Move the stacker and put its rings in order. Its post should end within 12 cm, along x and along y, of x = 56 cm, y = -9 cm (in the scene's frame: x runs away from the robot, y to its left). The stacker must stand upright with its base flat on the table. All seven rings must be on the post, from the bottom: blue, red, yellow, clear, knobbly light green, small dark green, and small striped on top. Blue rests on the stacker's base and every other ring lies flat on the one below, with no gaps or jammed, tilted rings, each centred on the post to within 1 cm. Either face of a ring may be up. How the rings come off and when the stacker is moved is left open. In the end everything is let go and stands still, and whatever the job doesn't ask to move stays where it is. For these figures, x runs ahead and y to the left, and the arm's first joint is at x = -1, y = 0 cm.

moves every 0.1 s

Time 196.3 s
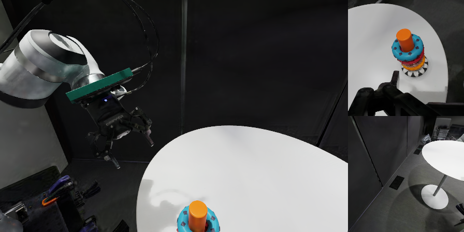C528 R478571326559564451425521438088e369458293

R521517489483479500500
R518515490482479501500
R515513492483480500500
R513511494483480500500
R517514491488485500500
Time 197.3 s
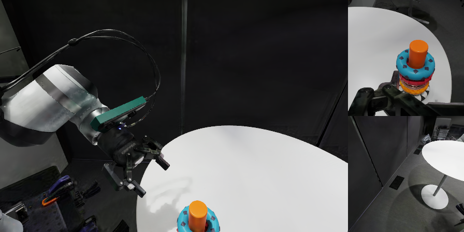C528 R491581318575549455449498414088e383457303

R516510496
R514509496
R513508496
R512507496
R512507496
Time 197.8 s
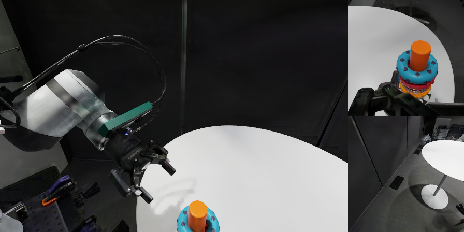C528 R495583316575549455449498414088e388457306

R511506496
R509505497
R507503498
R505502499
R504501500
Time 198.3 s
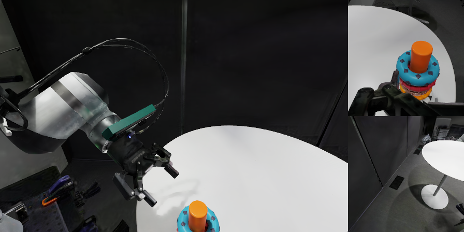C528 R496585315574549455449498414088e391457307

R504500500
R504500500
R503500499
R502500499
hold
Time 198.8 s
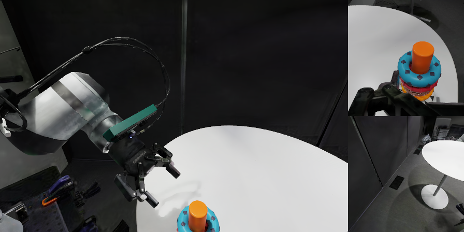C528 R497585315574550456449500414088e391457306

hold
hold
hold
R508504495500499500478
R516509491499499500478
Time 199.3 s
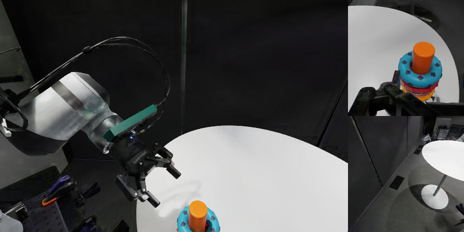C528 R498585315575550457450500414081e392458307

R525515485499500500480
R532521482500501501491
R533522483
R532520484
R529517487
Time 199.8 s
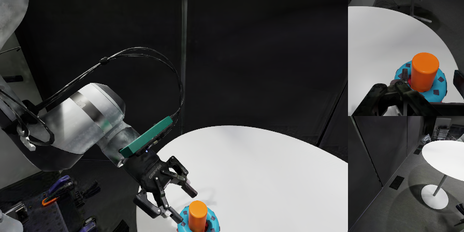C528 R508590308575550456449500414066e402460309

R527514489
R519510494
R512506498
R506504501
R502502503
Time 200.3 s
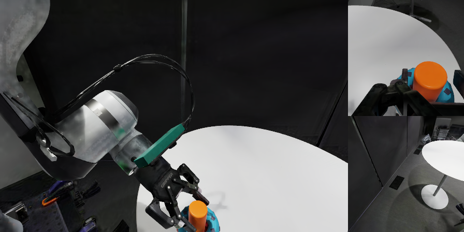C528 R514593305574550456449500414066e408462311

R501501503500499499460
R501500502500499499460
R500500502500499500462
R500500501500500500472
R500500501500500500482
